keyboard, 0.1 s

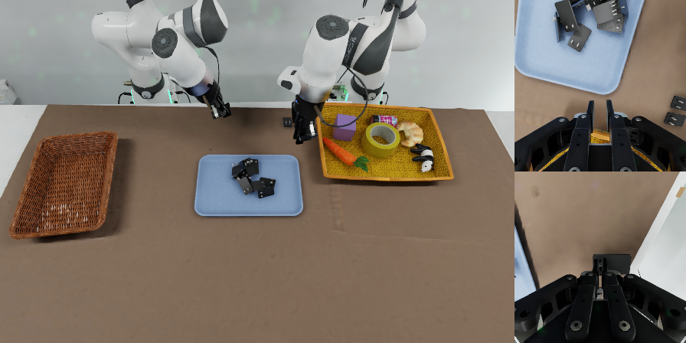R -86 772 789, 34 90 26, -19 -21 96, 6. L 137 729 645, -8 100 -1, -27 -1 96, 18. Camera 868, 2 81 58, 100 -2 0

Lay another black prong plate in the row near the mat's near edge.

R> d10 r1 w2 k1 e1 j2 x6 L> a6 f2 s5 q4 l1 x1
